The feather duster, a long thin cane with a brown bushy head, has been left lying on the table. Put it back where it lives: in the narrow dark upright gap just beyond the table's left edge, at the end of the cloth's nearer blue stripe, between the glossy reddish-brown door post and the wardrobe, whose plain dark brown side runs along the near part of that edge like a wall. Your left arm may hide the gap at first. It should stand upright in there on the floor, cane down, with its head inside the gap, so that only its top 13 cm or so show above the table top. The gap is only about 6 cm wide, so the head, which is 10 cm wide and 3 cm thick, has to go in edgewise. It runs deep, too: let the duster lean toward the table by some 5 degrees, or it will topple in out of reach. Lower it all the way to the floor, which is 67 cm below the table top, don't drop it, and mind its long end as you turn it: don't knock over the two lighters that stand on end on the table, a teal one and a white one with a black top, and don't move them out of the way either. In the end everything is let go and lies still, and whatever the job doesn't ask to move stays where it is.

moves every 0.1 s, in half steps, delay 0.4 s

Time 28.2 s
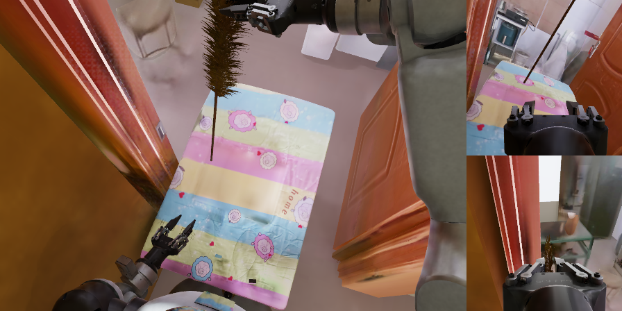C570 R495613350419543540544500590016e570612238 L465774296551536578583454467055e396708161

L499502496
hold
hold
hold
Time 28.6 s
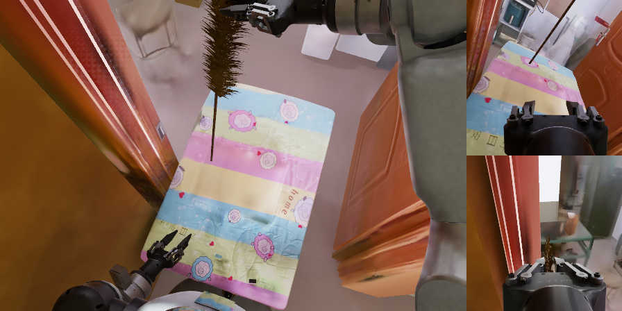C570 R495613350419543540544500590016e570612237 L463776290551543575582451472055e395699159

hold
R477500480
R456500459
R443502442
R460506458
R461510462
R454510458498498501490
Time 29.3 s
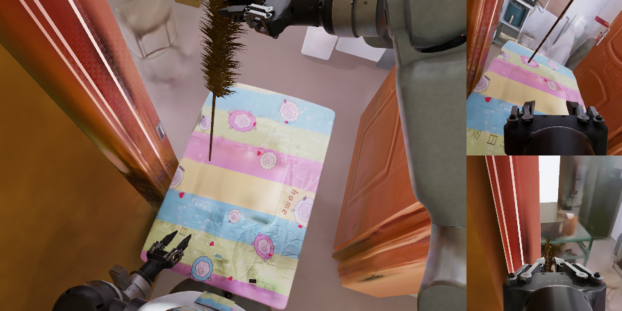C570 R491612347419542540544500590016e570611235 L463776290551543575582451472055e394699159

R444508446
R462510464
R460512466
R451512463e482484470
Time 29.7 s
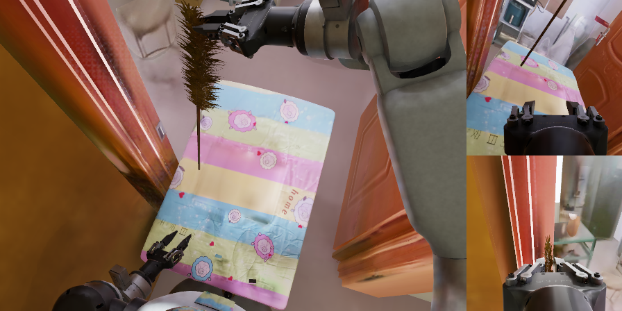C570 R482613339418542540544500590016e570608228 L463776290551543574582451472055e394699159

R439512452e477482467
R459516469
R457520475
R443520478
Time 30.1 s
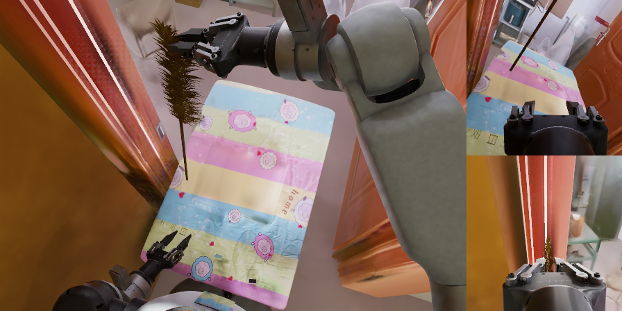C570 R473613331418541539543501590016e569606222 L463776290551543574582451472055e394699159

R429524467499496498490
R453520477
R456524494
R444528507
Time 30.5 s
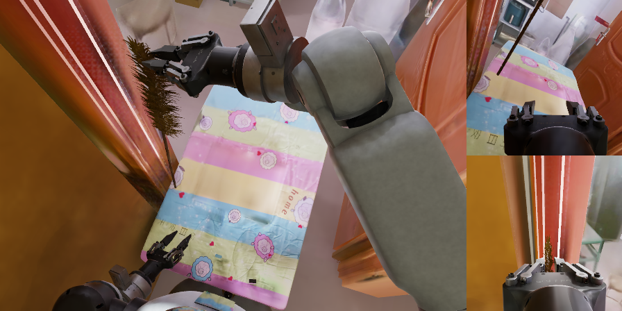C570 R463616325418541539543501590016e566604218 L463776290551543574582451472055e394699159

R430536503
R455528503e490504530
R463536509e501510537
R457546515
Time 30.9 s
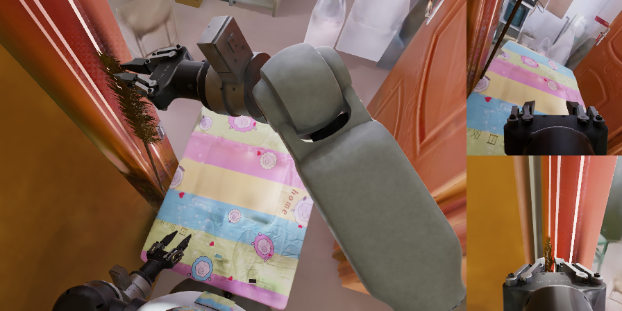C570 R451619323418541538542500591016e562603219 L463776290551543574582451472055e394699159

R448558514
R465546509e497512539
R473548508e511518543
R469556509
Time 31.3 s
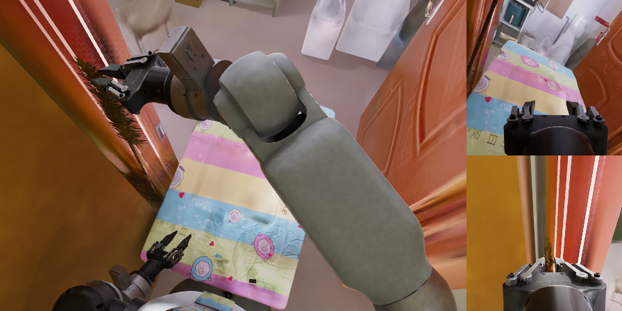C570 R442625325418541539542500591016e559604225 L463776290551543574582451472055e394699159

R465570509
R476554503e506518540
R486556502e522526544
R488562502499498502490
